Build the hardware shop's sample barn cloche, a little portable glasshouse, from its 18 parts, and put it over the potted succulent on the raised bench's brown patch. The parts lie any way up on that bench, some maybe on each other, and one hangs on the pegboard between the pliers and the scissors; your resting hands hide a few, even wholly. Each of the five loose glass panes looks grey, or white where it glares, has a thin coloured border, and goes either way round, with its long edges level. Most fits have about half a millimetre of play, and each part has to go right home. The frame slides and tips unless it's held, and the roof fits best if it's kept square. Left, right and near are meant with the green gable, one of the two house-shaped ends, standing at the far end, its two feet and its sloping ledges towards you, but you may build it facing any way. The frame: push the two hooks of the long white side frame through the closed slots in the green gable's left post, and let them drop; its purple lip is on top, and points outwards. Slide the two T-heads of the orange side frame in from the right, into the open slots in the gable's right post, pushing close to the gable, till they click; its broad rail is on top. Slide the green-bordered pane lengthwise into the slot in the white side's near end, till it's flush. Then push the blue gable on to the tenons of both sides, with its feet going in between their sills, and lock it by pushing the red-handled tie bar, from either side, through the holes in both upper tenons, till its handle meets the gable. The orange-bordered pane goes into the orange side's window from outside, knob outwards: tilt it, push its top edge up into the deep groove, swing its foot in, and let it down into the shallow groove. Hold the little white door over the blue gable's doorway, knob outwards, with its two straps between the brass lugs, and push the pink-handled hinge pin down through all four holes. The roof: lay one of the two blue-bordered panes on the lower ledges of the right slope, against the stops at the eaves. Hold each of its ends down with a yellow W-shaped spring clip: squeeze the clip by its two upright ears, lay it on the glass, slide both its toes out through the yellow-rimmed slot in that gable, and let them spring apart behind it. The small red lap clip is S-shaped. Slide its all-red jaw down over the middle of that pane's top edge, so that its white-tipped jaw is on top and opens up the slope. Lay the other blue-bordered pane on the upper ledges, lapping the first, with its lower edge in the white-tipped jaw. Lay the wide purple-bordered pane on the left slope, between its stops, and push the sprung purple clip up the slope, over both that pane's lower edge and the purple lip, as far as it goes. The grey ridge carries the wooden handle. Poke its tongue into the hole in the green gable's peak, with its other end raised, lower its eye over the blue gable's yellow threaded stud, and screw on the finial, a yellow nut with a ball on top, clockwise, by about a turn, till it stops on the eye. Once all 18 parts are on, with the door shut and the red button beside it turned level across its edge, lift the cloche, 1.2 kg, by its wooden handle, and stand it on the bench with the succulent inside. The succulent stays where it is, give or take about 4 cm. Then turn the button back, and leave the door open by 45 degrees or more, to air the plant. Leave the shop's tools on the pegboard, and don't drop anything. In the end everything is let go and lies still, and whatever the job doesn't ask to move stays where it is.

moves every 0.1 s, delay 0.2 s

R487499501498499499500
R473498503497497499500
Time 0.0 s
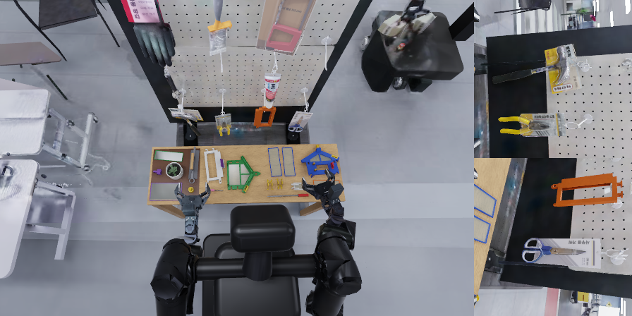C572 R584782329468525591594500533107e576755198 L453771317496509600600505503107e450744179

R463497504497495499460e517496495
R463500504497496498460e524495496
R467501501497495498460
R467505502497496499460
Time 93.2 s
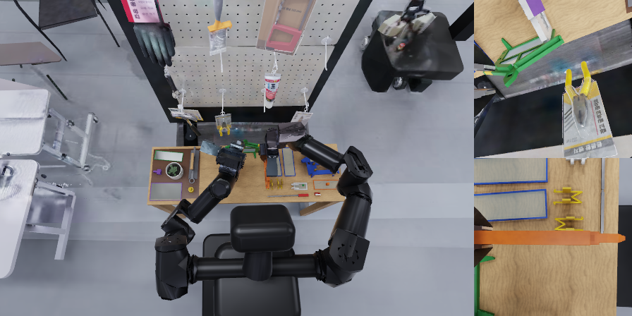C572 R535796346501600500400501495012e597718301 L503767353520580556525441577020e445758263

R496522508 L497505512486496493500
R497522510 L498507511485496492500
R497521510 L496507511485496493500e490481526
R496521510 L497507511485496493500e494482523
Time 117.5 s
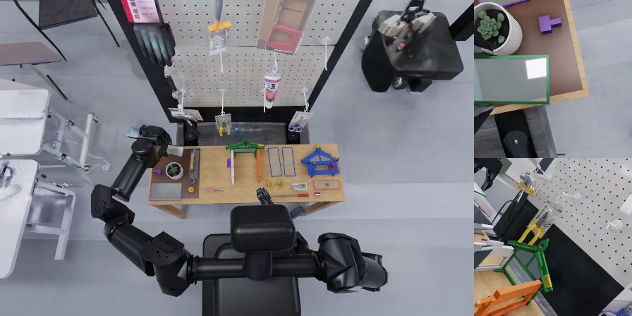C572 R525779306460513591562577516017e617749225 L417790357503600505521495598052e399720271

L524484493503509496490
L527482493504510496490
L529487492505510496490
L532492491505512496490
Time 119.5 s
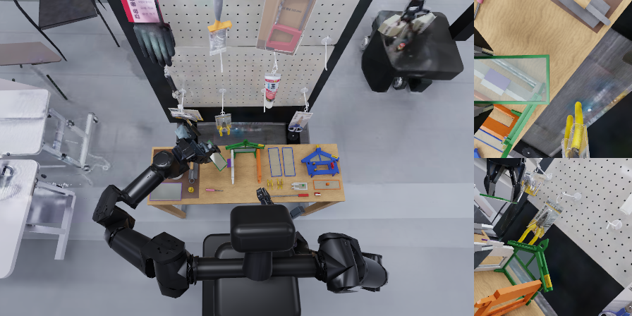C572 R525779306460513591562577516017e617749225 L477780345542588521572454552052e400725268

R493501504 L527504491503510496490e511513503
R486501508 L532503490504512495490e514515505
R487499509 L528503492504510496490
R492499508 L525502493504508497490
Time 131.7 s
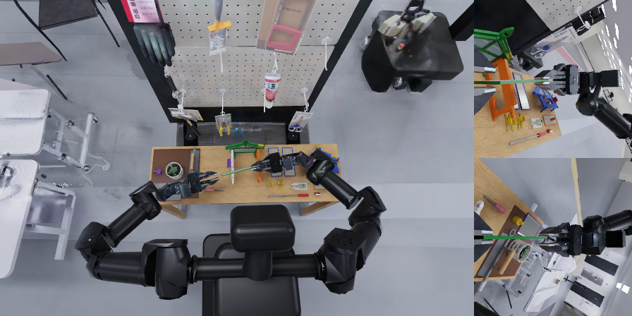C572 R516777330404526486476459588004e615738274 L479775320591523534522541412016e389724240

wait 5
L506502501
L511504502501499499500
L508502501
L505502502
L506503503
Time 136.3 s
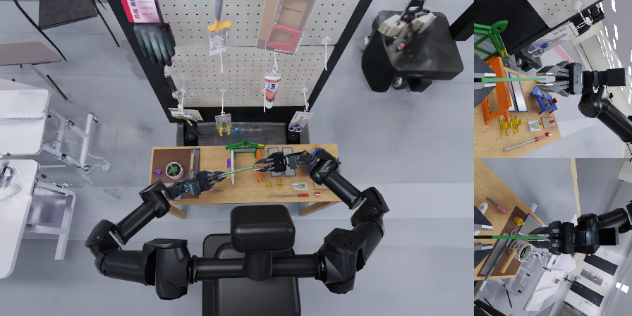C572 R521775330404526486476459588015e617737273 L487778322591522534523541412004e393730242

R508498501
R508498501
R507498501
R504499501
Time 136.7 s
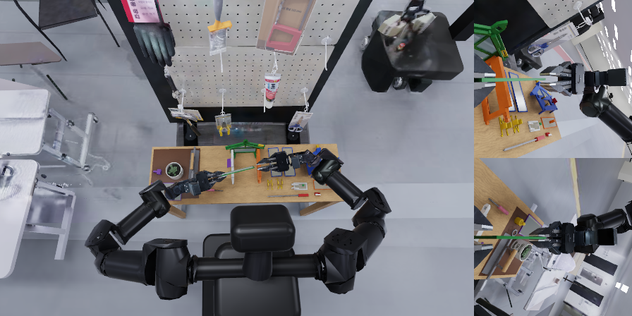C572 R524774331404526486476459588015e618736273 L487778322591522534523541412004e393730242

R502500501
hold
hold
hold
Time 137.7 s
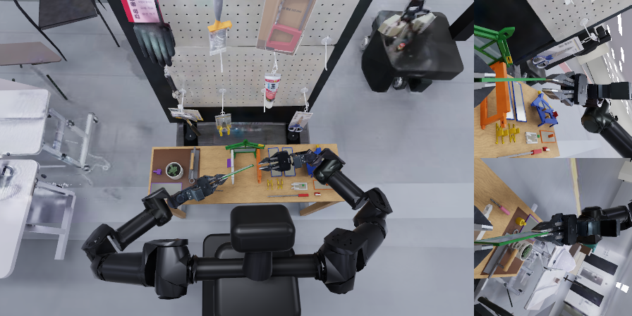C572 R525774331404526486476459588015e618735272 L489778317582519554545536418004e391728236

R505499501 L505508477495485495496
R511497502500500499500 L505509477496485495496
R509497505499501498500 L505512477495485496496
R504496507498502497500 L505513478495484496496
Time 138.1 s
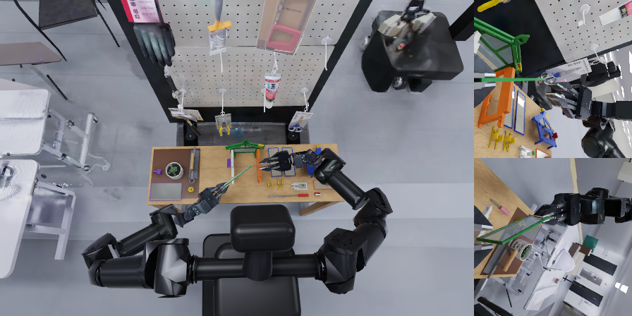C572 R527774331405526486476459588015e619735272 L490781310570517569564529429004e392729230

R499495509497502496500 L505514478496484495496
R498494513497503494500 L506516478496485495496
R495493519495505491505 L504519479495484496496
R493493524493506489505 L503519479495484496496
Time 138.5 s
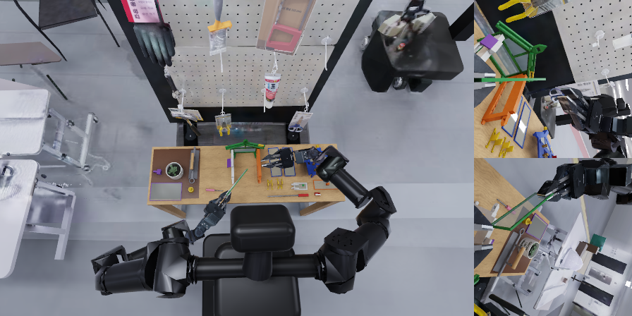C572 R527773336406532488477465591015e620732274 L492786302552517584581521445004e397735222

R491495527493506488500 L504520478495485496496e525520470
R490499529492507487500 L504522478496484496496e528519469
R490502529492507487500 L502524479496483496496
R490503529492507487500 L503526479495484496496
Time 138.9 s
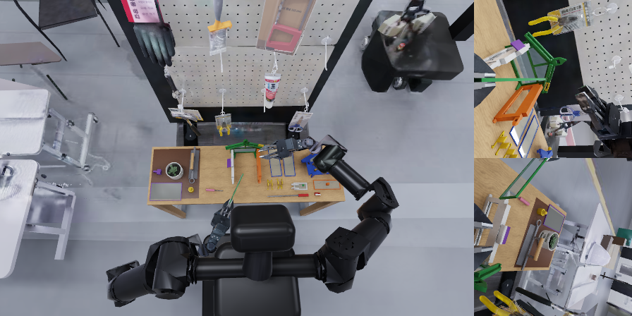C572 R525772347413548494482480596019e618727280 L493794294531519593593512466004e408744212

R491509529492507487500 L503528479495485496496
R492511527494506488500e474500523 L504527480496486496496
R495508517496504492500e482502514 L502518487498492498496
R496506514497503495500 L502515489498494499496
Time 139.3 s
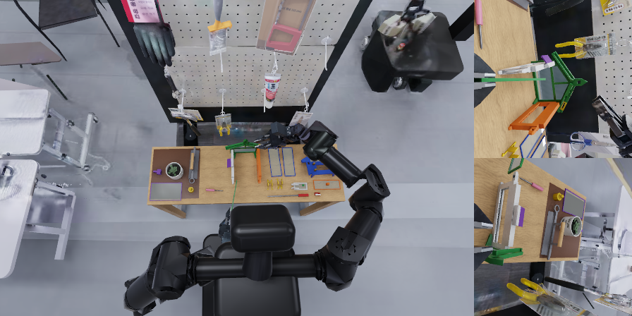C572 R521776359423564496489494599019e611725289 L495804286510523597599504489004e420750204

R498509514497503494500 L500515491498492499496
R497507509497502495500 L502511492499495499496
R496507506498502497500 L501509495499496499496
R496508506499502497500 L500509496499496499496
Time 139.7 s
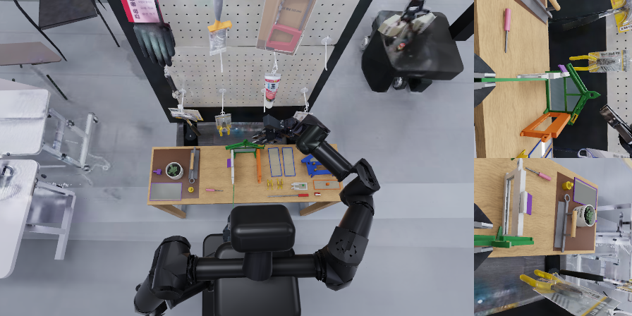C572 R519778363428569496493499600019e604725293 L495809282501525597600502498004e428753201

R497507503 L501506497
R497505502 L500505499
R496506501 L500504502
R495507500 L500504504
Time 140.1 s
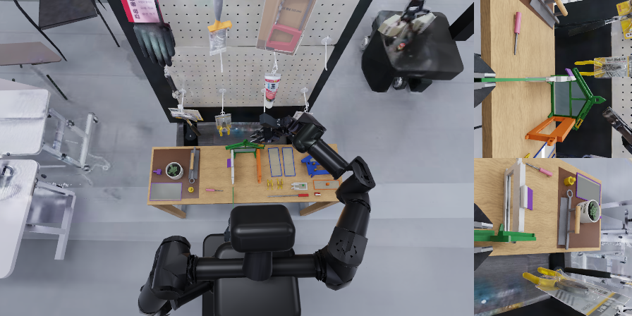C572 R518781365429570497495500600019e601725295 L496812281498526597600501502004e431754201

R495507500 L500504504
R495508499 L500504504500499500496
R496506499 L500503503
R499504499 L499501502
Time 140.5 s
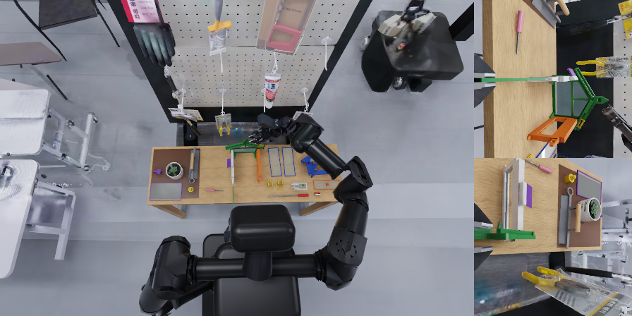C572 R516782365429570497495500600019e599726296 L496814282498526596600501502004e432755201

R500502499 L498500502
R500502499 L499500501
R500502499
R501502499
R501502499
R500502499
R500502499
R500502499
R500502499
R500502499
R500502499
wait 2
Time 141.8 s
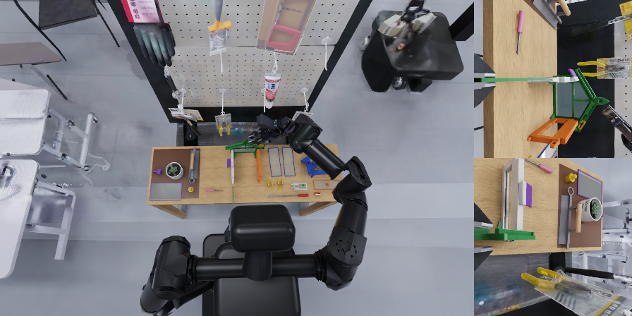C572 R516783365429571497495500600019e599726296 L496814282497526597600501503004e433755201

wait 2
R496504500
R493508500
R493508499
R495506500
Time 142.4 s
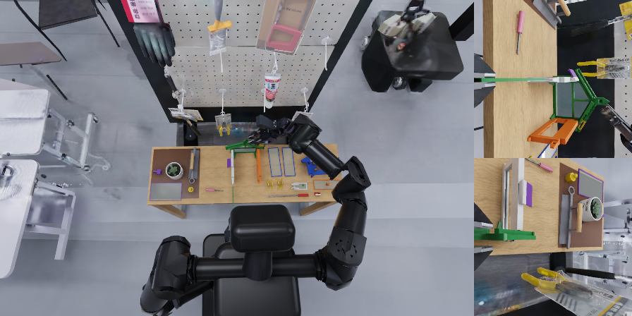C572 R514785365429571497495500600019e598727296 L496814282497526597600501503004e433755201

R496505501
R496505500
R496505500
R495505500
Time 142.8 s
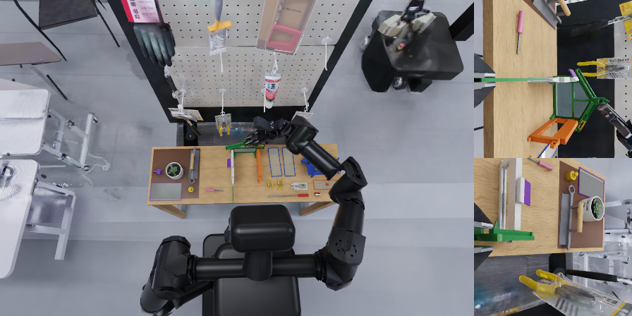C572 R512787365430571497495500600019e596728296 L496814282497526597600501503004e433755201

R495505500
R497503500
hold
R500500501499500499481
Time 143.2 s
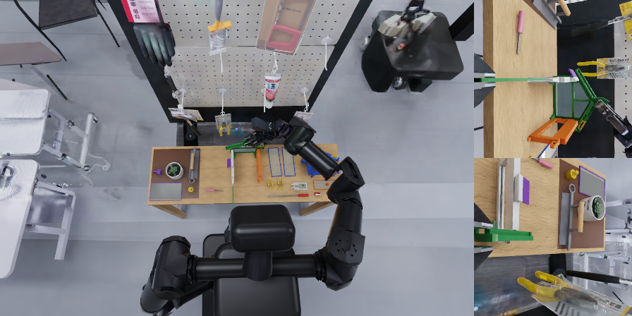C572 R511789365430571496495500600019e594728296 L496814282497526597600501503004e433755201

R500500500499500499481
R500499501500500500490
R500499500500500500492
R500499500500500500492
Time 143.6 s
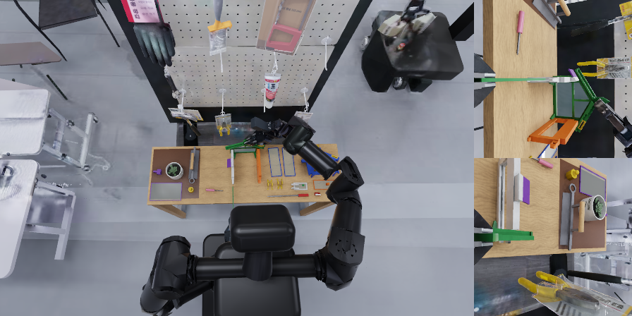C572 R511789365430571496495501600008e594728297 L496814282497526597600501503004e433755202

R500499500500500500492
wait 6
L501500505
L501500509501500499496
L501500510
L502501505
L502500504
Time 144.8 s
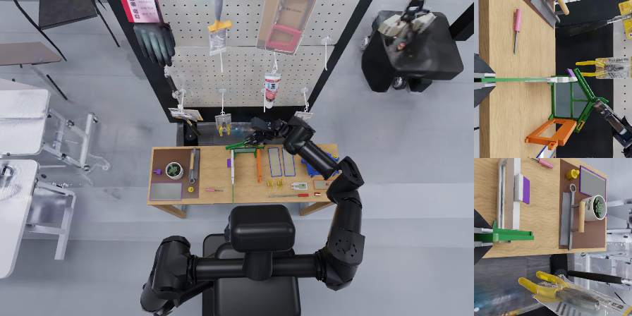C572 R511789365430572496495501600008e594728297 L496814285498525597600500502004e433756203

L501501506
L501500508
L501499508
L502499504
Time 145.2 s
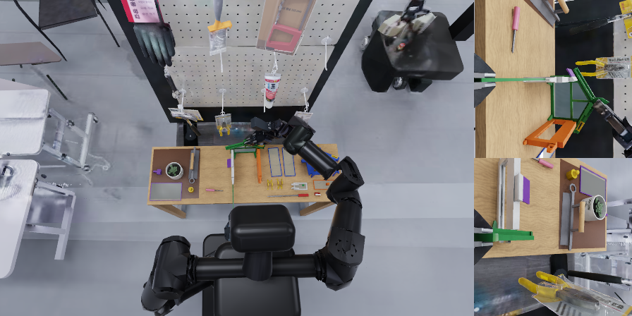C572 R511789365430572496495501600008e594728297 L495814287498525597600501502004e433756204

L502499501
hold
hold
L502500503
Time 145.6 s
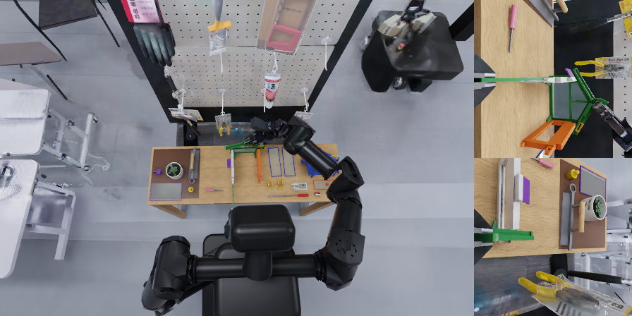C572 R511789365430572496495501600008e594728297 L496814288497525597600501502004e433757204

L501500506499500499496
L500499508
L500499508
L500500505
L500499505
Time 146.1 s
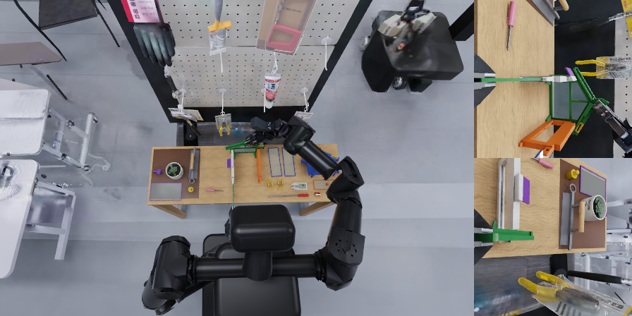C572 R511789365430571496495501600008e594728297 L496814291498526597600500502004e433757205

L500500507
L500500506
L500500505
L500500506
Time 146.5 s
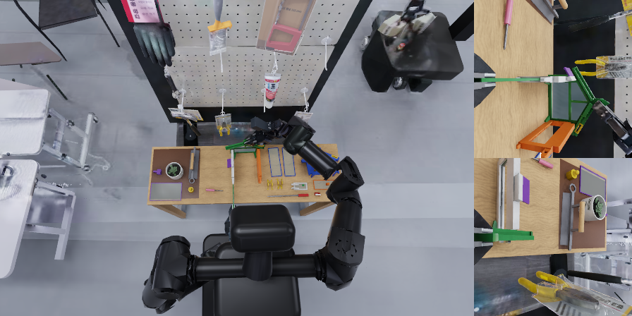C572 R511789365430571496495501600008e594728297 L496814293498526597600500502004e433757206

L500500505
L500499503
hold
hold
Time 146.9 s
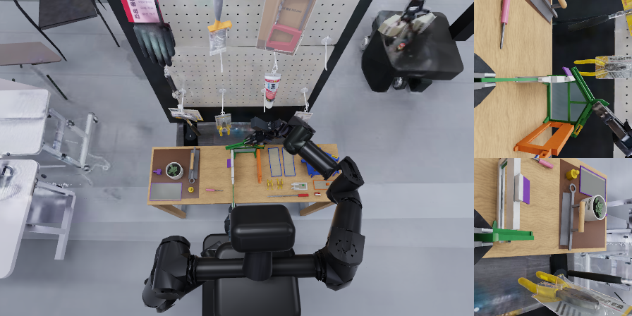C572 R511789365430571496495501600008e594728297 L496814294498526597600500502004e433758207

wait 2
L500500511
L500500521
L500500526
L501500526
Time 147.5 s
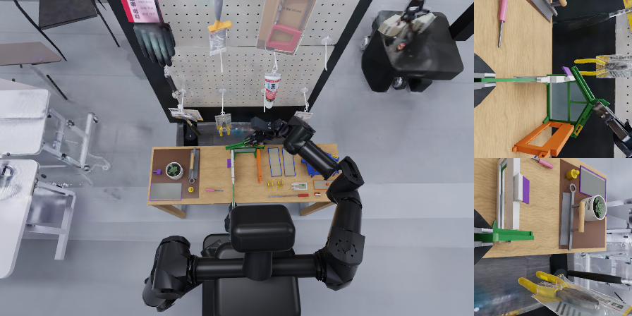C572 R511789365430571496495501600008e594728297 L496814298498526597600500502004e434758208

L501500526
L500500526
L500500515
L500500513
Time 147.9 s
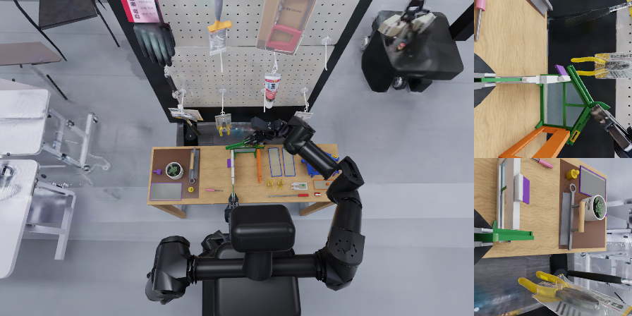C572 R511789365430571496495501600008e594728297 L495814309498526597600499502004e435760213

L501501514
L500500516
L500501509
L500501507
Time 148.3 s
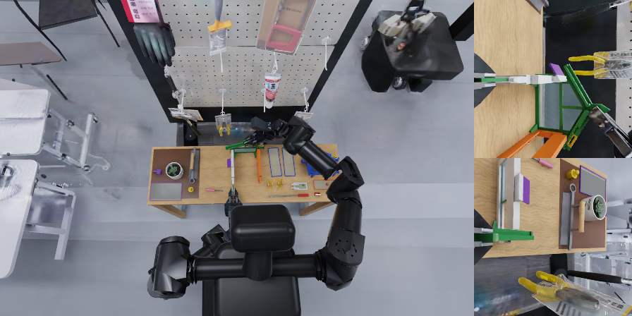C572 R511789365430571496495501600008e594728297 L495814315498526597600500502004e436761216

L500501507
L500500508
L500501508
L500501507
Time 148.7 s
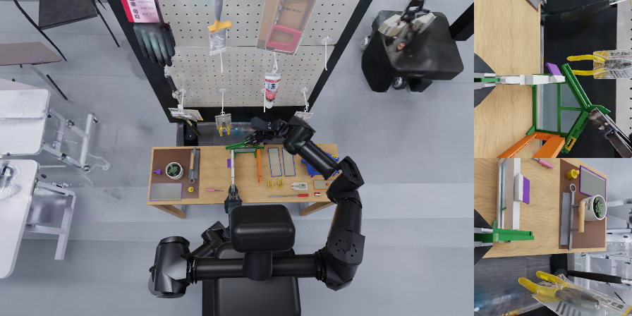C572 R511789365430571496495501600008e594728297 L495814318498526597600500502004e436762218

L500501507
L500501506
L500500503
hold
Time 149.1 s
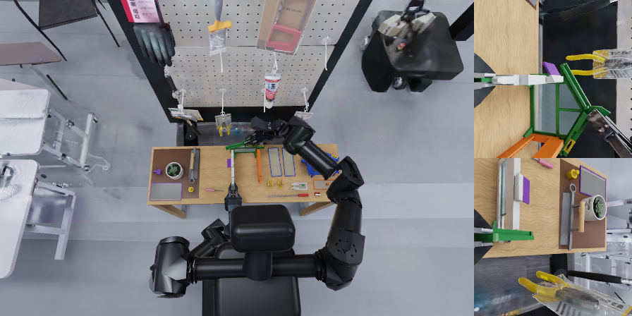C572 R511789365430571496495501600008e594728297 L495814321498526597600500502004e437762220

hold
hold
L500501500499499499514
L500501500499499499507
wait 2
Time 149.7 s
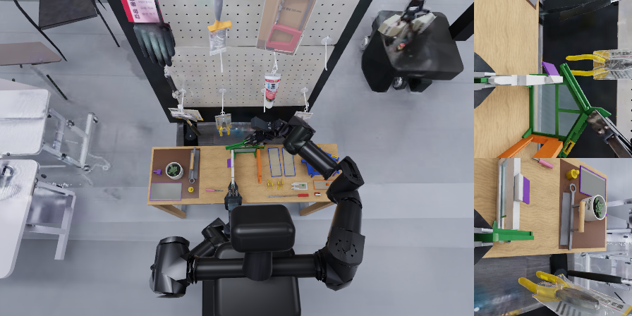C572 R511789365430571496495501600008e594728297 L495814321497526597600499503012e437762220

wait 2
L500501491
L500501483
L501500482
L500500485
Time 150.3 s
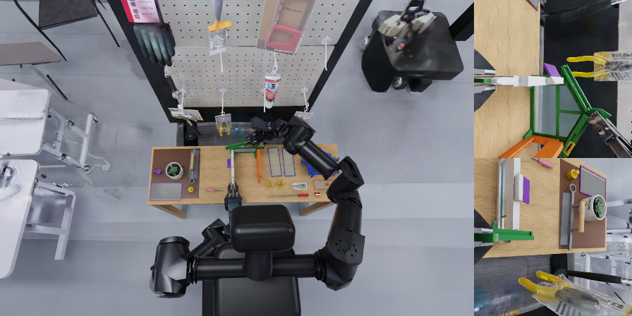C572 R511789365430571496495501600008e594728297 L495814318497526596600499504011e437762219

L500503490
L500507493
L500512497
L501514498
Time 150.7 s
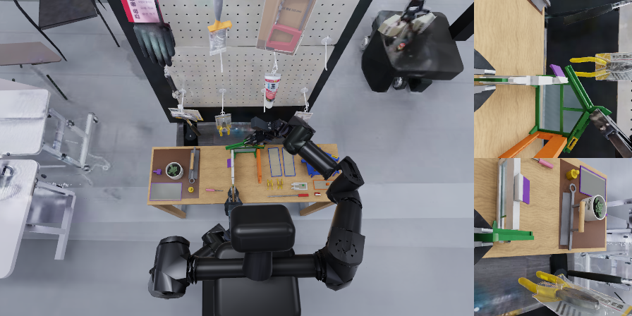C572 R511789365430571496495501600008e594728297 L495815314497526596600499504011e437762216

L501509500501501501488
L501502501501501501488
hold
hold
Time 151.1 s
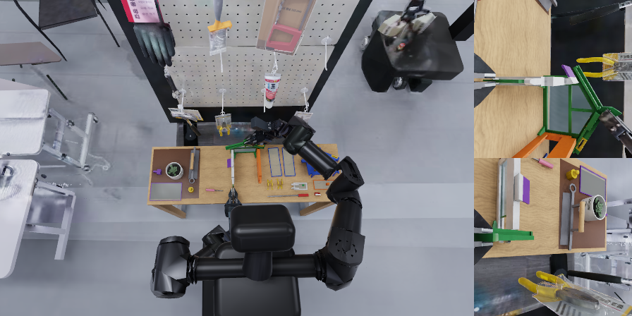C572 R511789365430571496495501600008e594728297 L495819313497526596600499503000e439762217

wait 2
L501500505
L500500511
L499500509
L499500508
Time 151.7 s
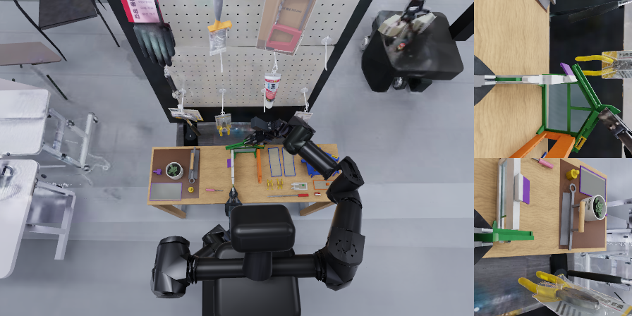C572 R511789365430571496495501600008e594728297 L495819315498526597600499503000e439762218

L500501508
L499500509
L499500506
L499501505e497501508
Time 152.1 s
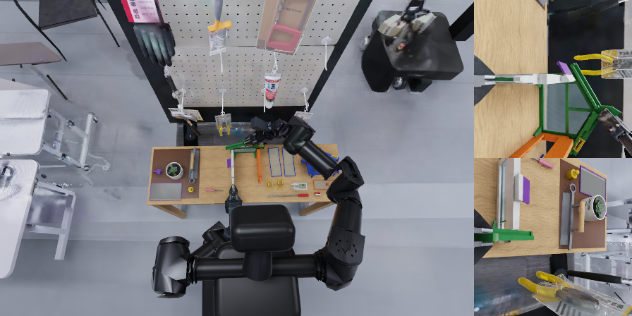C572 R511789365430571496495501600008e594728297 L495819318498526597600499503000e439763220

L499501507e498501510
L499500505
L499501504
L499502504
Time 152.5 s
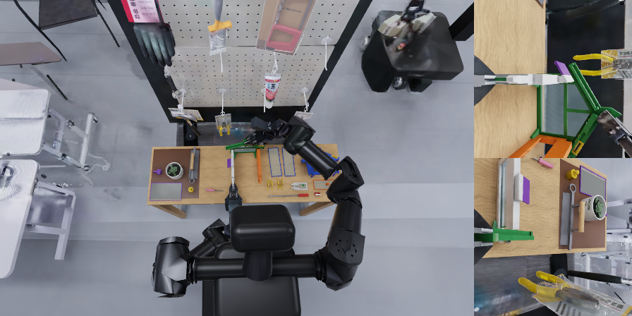C572 R511789365430571496495501600008e594728297 L495819321497526597600499503000e439763222

L499501504
hold
hold
hold
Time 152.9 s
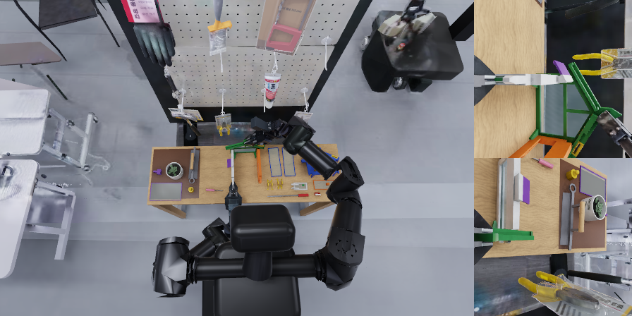C572 R511789365430571496495501600008e594728297 L495819322498526597600499503000e439763223

hold
R500500500500500500522
R500500500500500500522
R500501500500500500518
R501501500500500500505
hold
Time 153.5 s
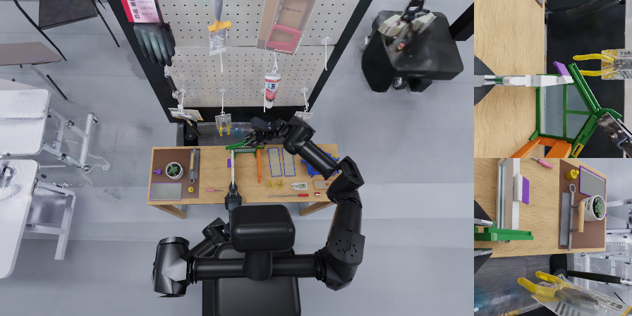C572 R510789365430571496495500600028e594728296 L495819322497526597600499503000e439763223

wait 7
R508493500
R515485500
R518483500
R517485499500500499500
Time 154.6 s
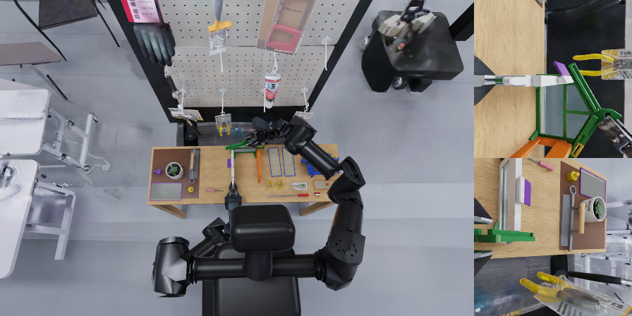C572 R515786365430571496495501600029e597727296 L495819322497526597600499503000e439763223

R522490495499500497507 L500497491
R526490493500499496507 L500495482
R530492490499499495500 L501495482
R532494489499499495500 L501495488499501499500
